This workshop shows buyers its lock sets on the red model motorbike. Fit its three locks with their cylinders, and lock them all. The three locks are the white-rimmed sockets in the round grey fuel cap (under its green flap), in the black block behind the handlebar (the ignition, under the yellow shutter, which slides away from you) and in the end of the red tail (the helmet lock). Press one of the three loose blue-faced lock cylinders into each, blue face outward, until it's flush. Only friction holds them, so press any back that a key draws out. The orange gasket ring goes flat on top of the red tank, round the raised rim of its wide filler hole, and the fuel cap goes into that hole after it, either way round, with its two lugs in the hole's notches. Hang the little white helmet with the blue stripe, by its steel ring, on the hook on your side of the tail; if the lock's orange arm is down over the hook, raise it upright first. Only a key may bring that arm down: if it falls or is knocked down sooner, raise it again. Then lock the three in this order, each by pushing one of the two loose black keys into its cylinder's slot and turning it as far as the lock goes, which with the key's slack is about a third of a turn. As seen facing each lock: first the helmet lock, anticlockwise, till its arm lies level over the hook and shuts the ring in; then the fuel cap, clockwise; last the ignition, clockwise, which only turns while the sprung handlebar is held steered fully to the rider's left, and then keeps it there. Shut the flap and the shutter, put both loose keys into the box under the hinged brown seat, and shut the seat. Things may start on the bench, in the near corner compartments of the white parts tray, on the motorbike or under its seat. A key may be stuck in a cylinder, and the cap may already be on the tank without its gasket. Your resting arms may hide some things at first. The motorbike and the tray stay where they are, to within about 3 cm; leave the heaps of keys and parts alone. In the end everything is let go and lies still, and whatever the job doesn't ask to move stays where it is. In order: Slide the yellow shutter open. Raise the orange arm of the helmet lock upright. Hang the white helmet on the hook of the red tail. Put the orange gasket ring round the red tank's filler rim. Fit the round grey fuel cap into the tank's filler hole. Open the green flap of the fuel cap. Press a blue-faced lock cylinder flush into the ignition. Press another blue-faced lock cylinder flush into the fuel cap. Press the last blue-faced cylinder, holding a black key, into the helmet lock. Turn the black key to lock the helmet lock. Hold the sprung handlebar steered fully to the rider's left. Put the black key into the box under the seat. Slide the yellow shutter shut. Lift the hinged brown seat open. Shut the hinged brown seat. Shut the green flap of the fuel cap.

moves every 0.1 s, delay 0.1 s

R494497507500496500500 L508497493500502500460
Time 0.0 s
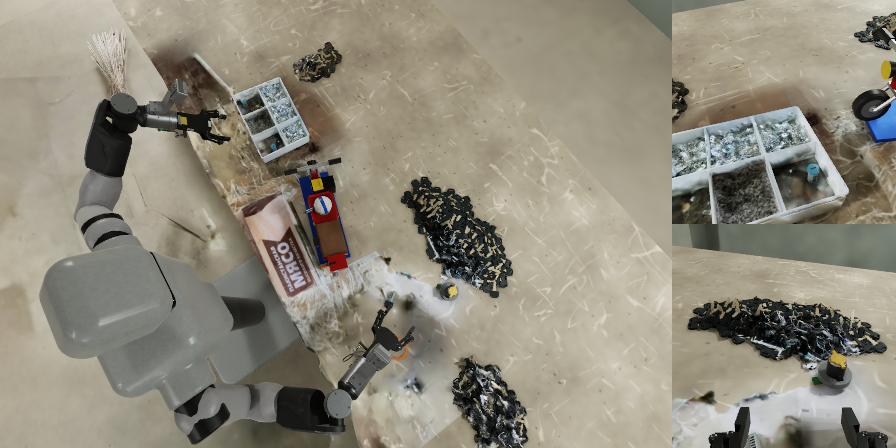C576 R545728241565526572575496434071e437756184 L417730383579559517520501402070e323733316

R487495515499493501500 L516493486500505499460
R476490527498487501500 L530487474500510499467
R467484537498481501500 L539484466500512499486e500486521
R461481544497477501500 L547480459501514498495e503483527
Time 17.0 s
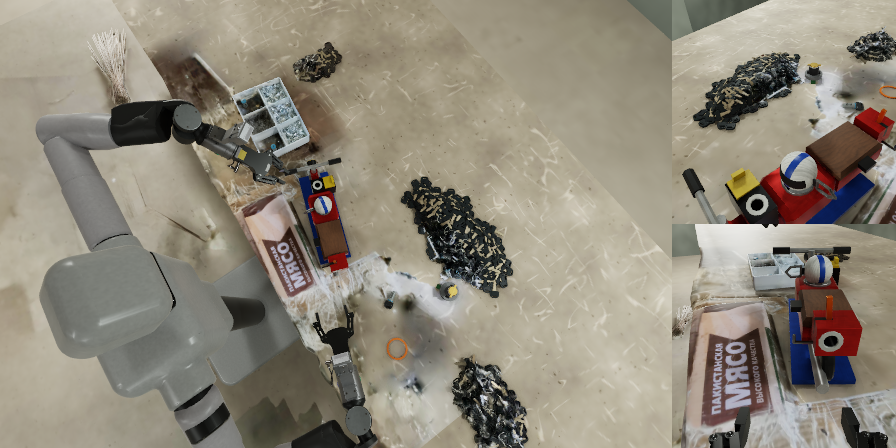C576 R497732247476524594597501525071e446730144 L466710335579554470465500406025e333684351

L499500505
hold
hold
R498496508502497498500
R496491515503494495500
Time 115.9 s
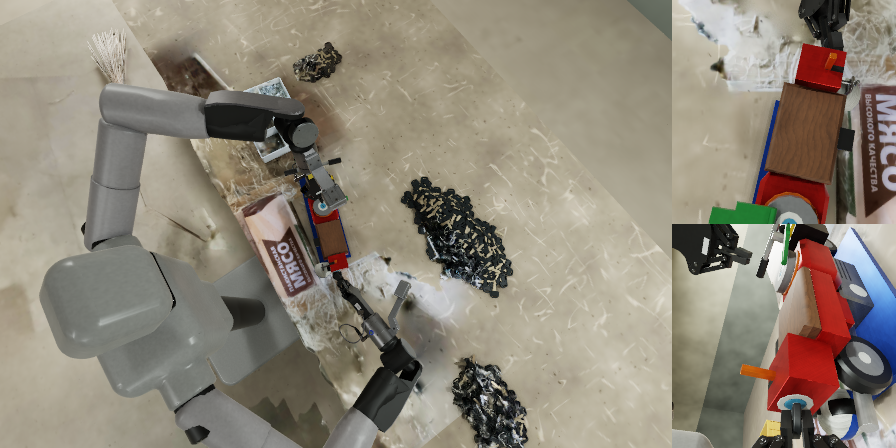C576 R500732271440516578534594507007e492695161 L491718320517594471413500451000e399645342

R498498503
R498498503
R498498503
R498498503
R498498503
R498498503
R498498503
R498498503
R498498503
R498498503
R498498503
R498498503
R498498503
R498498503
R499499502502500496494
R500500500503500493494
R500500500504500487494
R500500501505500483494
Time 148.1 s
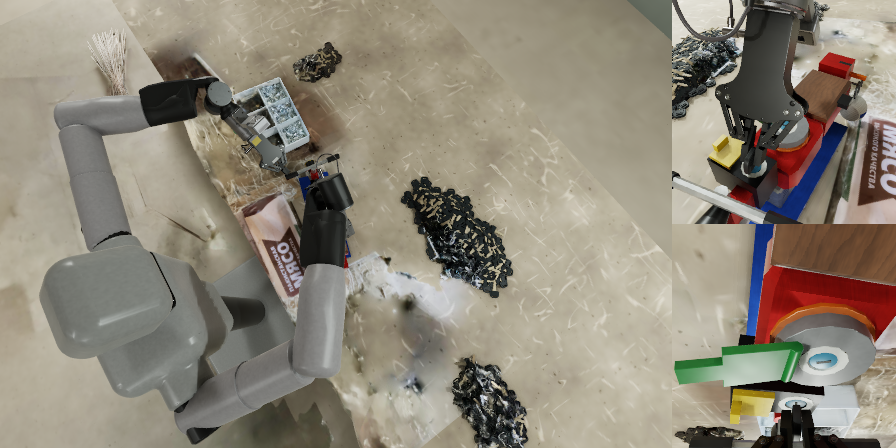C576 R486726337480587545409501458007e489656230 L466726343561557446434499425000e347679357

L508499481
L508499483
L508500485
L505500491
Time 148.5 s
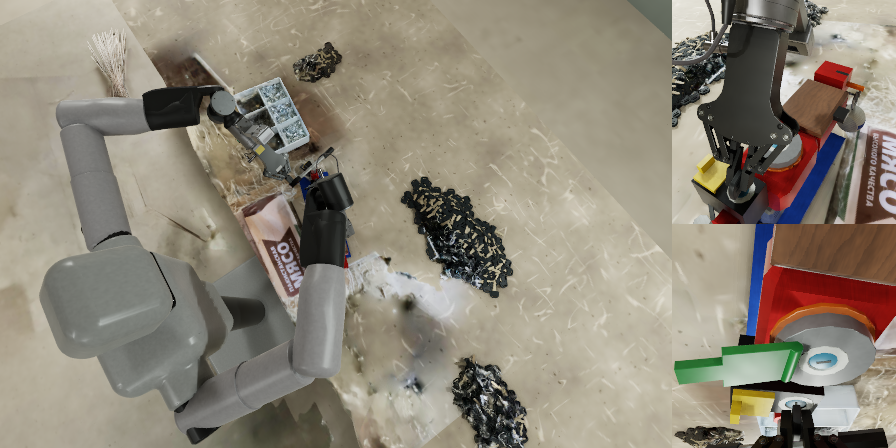C576 R486726337480587545409501458007e489656230 L469726336561557446434499425000e348678358

L501501495
L500501498
hold
L501500498
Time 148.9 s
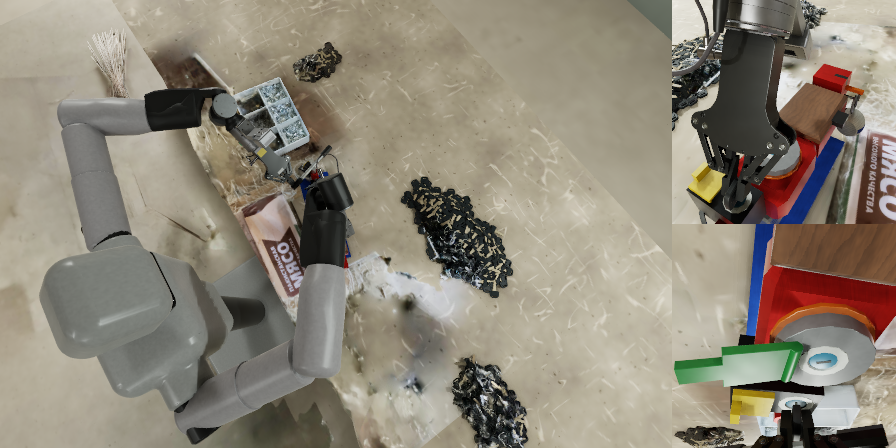C576 R486726337480587545409501458007e489656230 L470725335561557446434499425000e349678358

L502500497
L502501497
L502501497
L502501498
L502501498
L501501497
L501501497
L501501497
L501501497
L501501497
L501501497
L501501497
L501501497
L501501497
R500500500500506500494 L501501497
R500500500500513500494 L501501497
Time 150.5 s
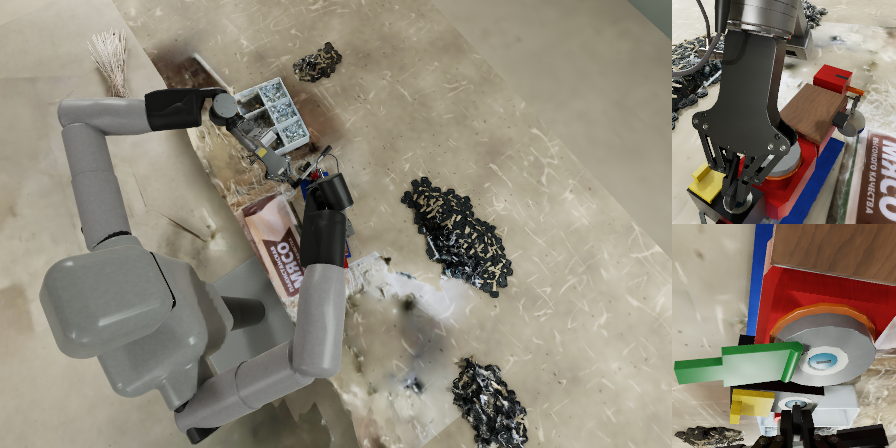C576 R486726337481587545408501460007e489656230 L470725335561557446434499425000e349678358

R499500500500516500494 L501501497
R499499500500517500494 L501501497
R499499500500518500494 L501501497
R499500500501518500494 L501501497
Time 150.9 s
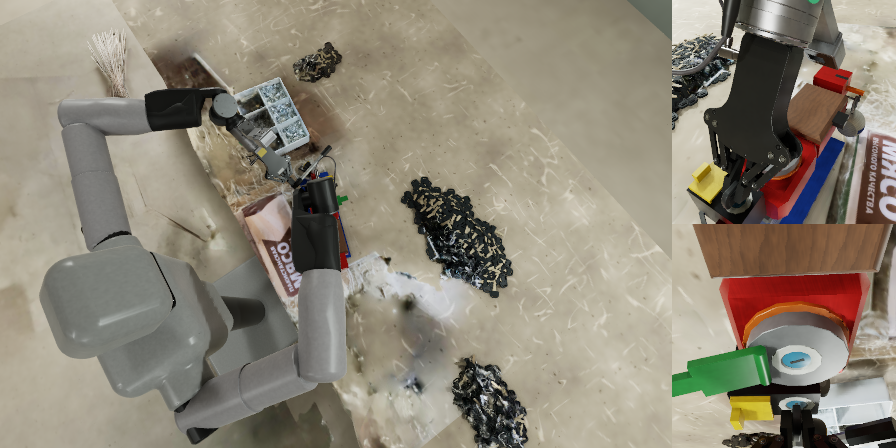C576 R487727337493587548401500484007e491658227 L470725335561557446434499425000e349678358

R499500500501517500494e496491500 L501501497
R499499500500517500494e491484503 L501501497
R501497500500517498494 L501501497
R500498501500517498494 L501501497
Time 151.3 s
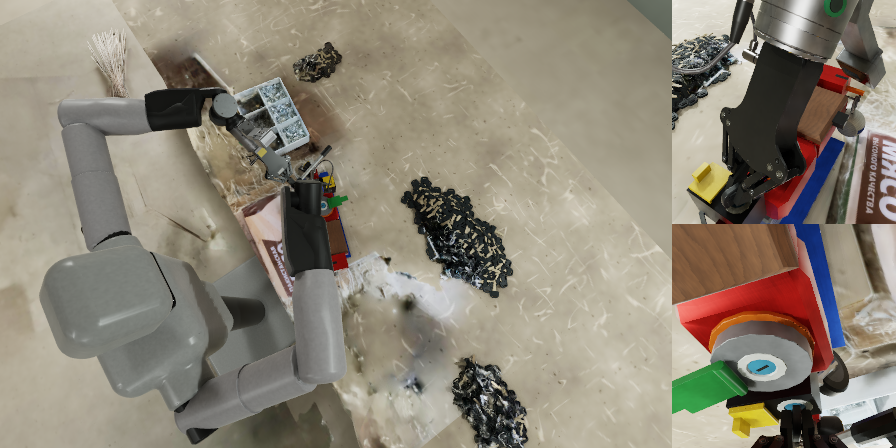C576 R486727337505587549401499512007e490656227 L470725335561557446434499425000e349678358

R500499501500518499494 L501501497
R500498501500518499494 L501501497
R500498501500517499494 L501501497
R500498501500517499494 L501501497
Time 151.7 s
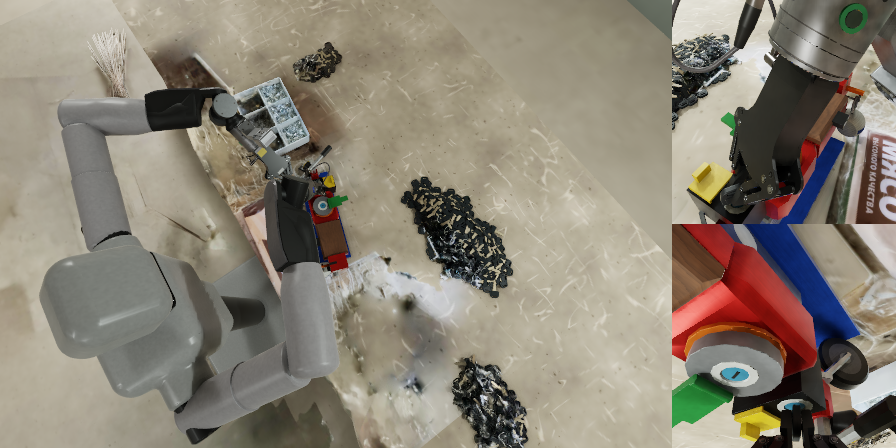C576 R487727337518587546408499538007e487652230 L470725335561557446434499425000e349678358

R500498501500518499494e495504511 L501501497
R500499501500518499494e496507512 L501501497
R498501501500518500494 L501501497
R499500501500518499494 L501501497
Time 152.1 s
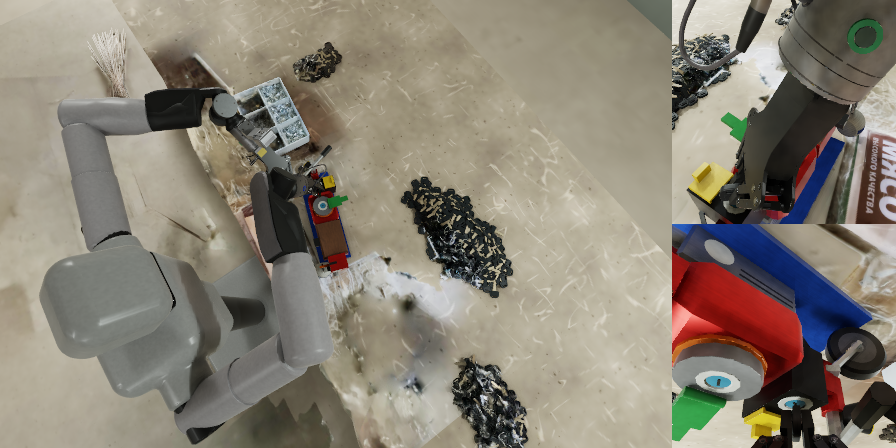C576 R487726337530587539422499562007e484653235 L470725335561557446434499425000e349678358

R499499501500514499494 L501501497
R499499502500511500494 L501501497
R500499502500506500532 L501501497
R500499502500501499532 L501501497
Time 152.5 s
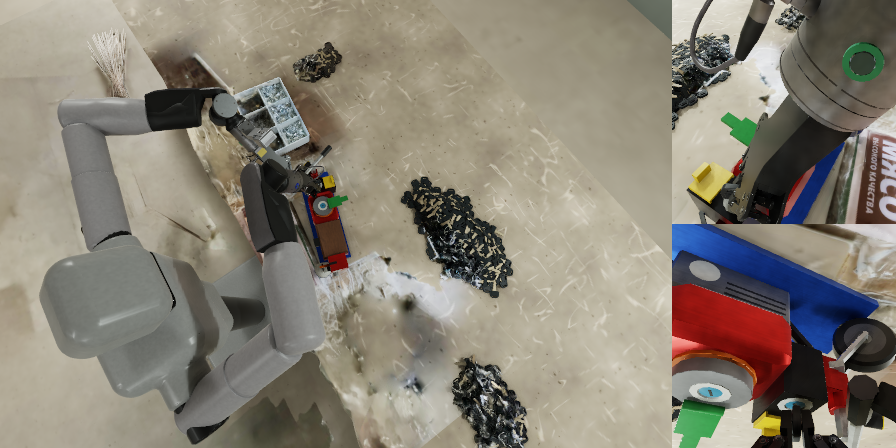C576 R487726337538587532436500576010e481653240 L470725335561557446434499425000e349678358

R500500501500500500525 L501501497
R500500500500500500507 L501501497
L501501497
L501501497
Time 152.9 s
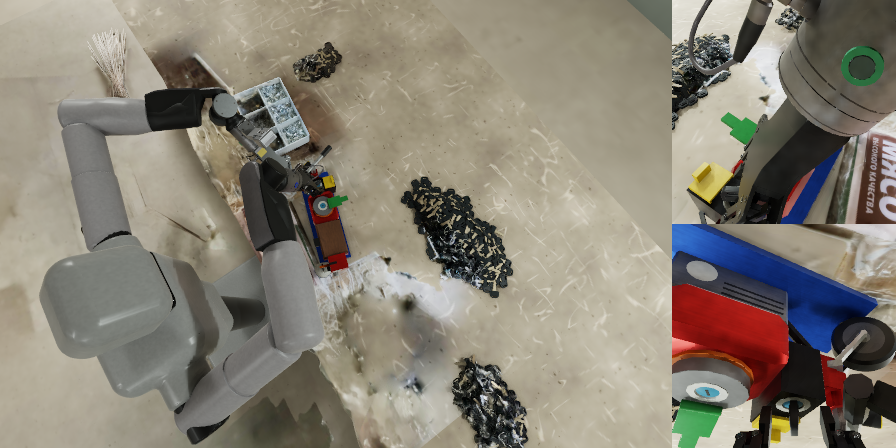C576 R487726337538587532436500577037e480653240 L470725335561557446434499425000e349678358

L501501497
R501495501502495498500 L501501497
R502491502504489496500 L501501497
R503492501503485497500 L501501497
R503496499501483499500 L501501497
R503499498499482500500 L501501497
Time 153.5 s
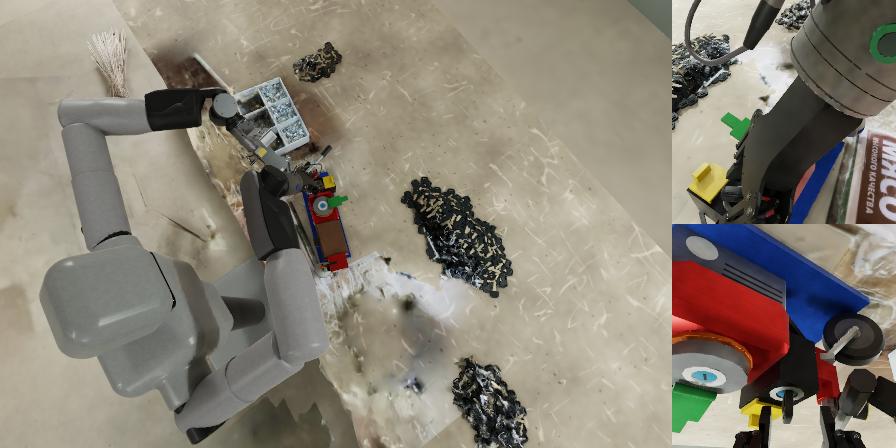C576 R486724339534584542423499564037e483652235 L470725335561557446434499425000e349678358

R503500498498482500500 L501501497
R503500498498483501500 L501501497
R503501498498483501500e513513491 L501501497
R503500499498483501500e513515493 L501501497
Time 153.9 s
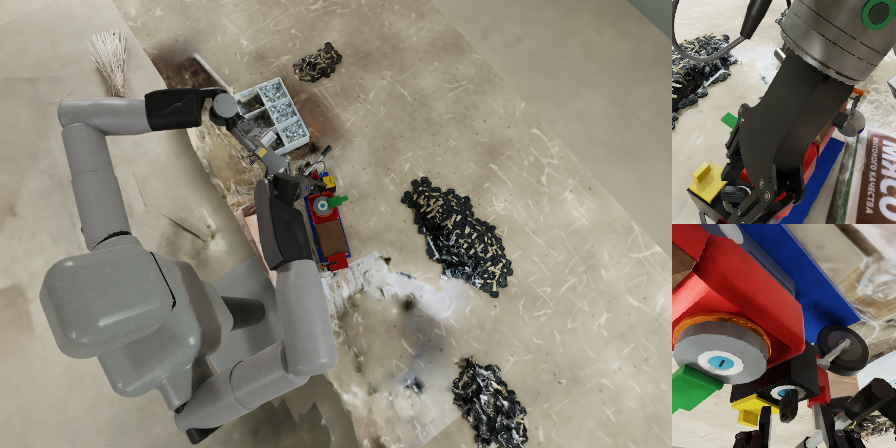C576 R486724338521585547409501540037e487653230 L470725335561557446434499425000e349678358

R500501500498483502500 L501501497
R502500500498482501500 L501501497
R502500499498482501500 L501501497
R502501499499483501500 L501501497
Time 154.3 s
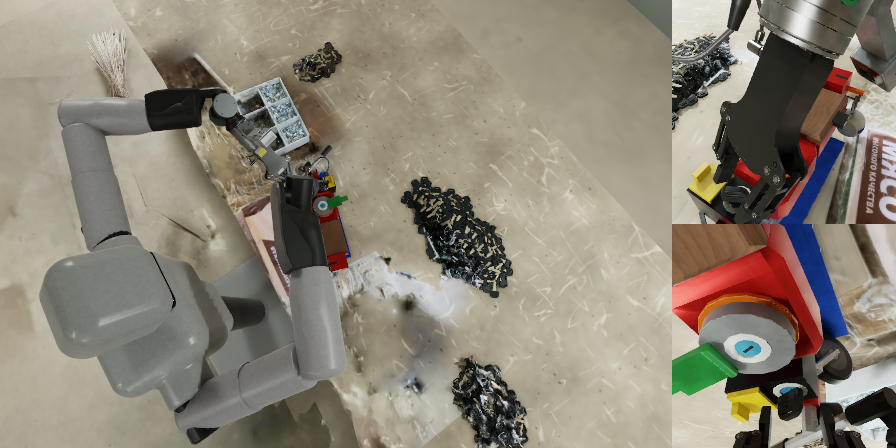C576 R486724338507587549401501513037e491658228 L470725335561557446434499425000e349678358

R502501500499483501500 L501501497
R501501499500483501500e499496499 L501501497
R501501499501483501500e495487499 L501501497
R505499498500483499500 L501501497
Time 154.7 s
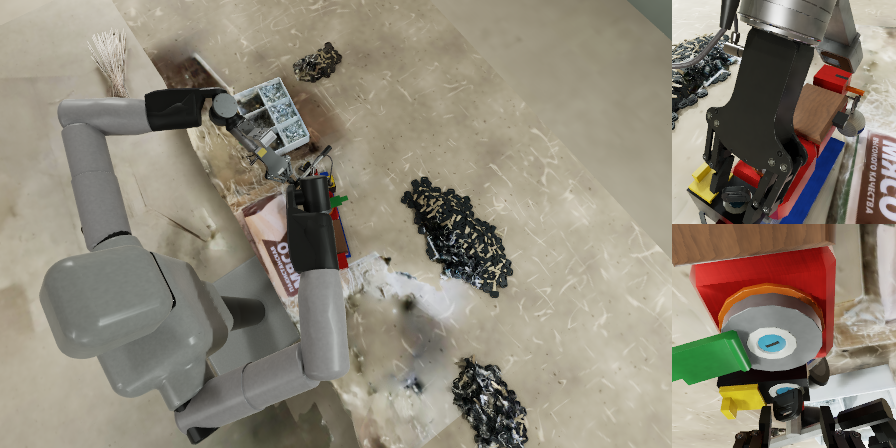C576 R485724338492587549401499486037e492660228 L470725335561557446434499425000e349678358

R505499499501483499500 L501501497
R503499500502482500500 L501501497
R503500499502483500500 L501501497
R504501500501483500500 L501501497
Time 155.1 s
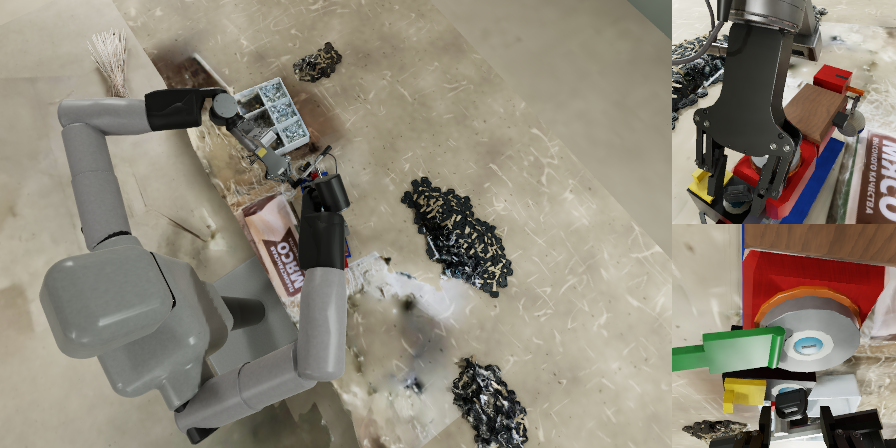C576 R485724338477585547410500457037e490658229 L470725335561557446434499425000e349678358

R504502500501482500500 L501501497
R504505501501487500500 L501501497
R503508500500491500500 L501501497
R501507500500494500500 L501501497
